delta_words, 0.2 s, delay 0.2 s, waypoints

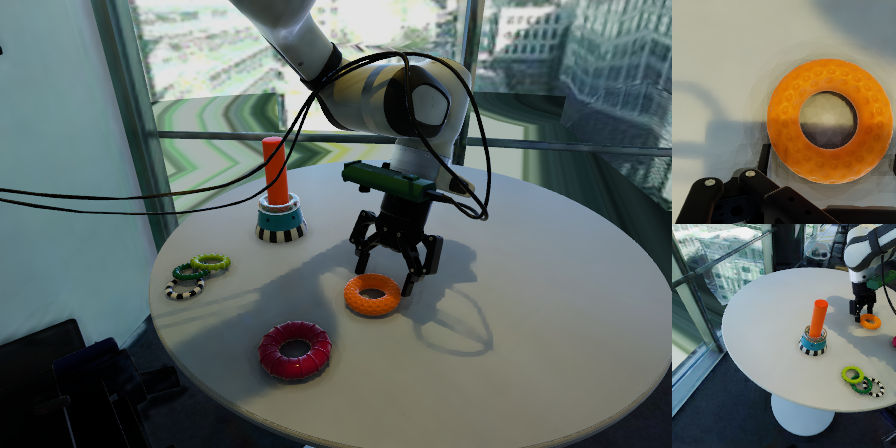R 63 398 536, -30 90 -33, -74 0 67, 88. Camera 410, -1 47 88, 100 2 0

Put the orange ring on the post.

R left 2 down 2 near 6 tipaway 1 tipright 1
